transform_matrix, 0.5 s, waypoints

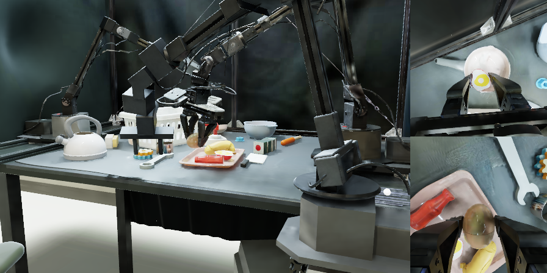R -109 -70 60, -2 20 -98, 40 90 17, 40. L 326 77 42, 39 -6 -92, -29 -96 -6, 37. Camera -1022 -497 248, 90 39 -17, 40 -92 -1
right matrix: -0.915 0.403 -0.018 -0.109 0.392 0.899 0.196 -0.070 0.095 0.172 -0.980 0.060; gripper: 0.040
left matrix: 0.873 -0.290 0.393 0.326 -0.289 -0.955 -0.064 0.077 0.394 -0.057 -0.917 0.042; gripper: 0.037

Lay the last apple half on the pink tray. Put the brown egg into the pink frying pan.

right matrix: -0.891 0.452 -0.024 -0.092 0.437 0.873 0.218 -0.072 0.120 0.183 -0.976 0.094; gripper: 0.000
left matrix: 0.866 -0.277 0.417 0.318 -0.259 -0.961 -0.099 0.072 0.428 -0.022 -0.903 0.101; gripper: 0.000
